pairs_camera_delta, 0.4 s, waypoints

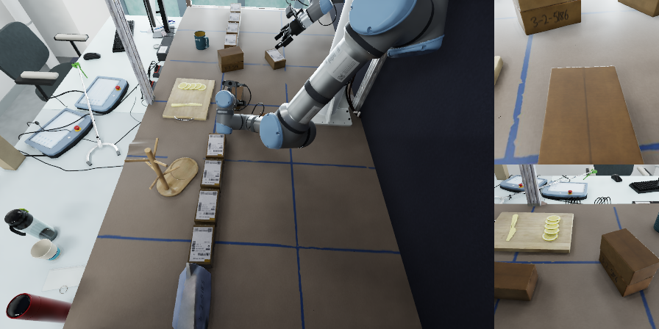R 155 -664 1385, -73 36 58, 5 -82 57, 88. L -78 -344 1415, 8 -17 98, 99 11 -6, 87. Camera 1003, 1 -57 -82

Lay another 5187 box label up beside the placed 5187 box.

R: position x=+0 y=-1 z=+0 rotation rx=+0.3 ry=+0.0 rz=-0.2 grip=-1 | L: position x=-1 y=-2 z=+5 rotation rx=-0.1 ry=+0.6 rz=+0.1 grip=-39
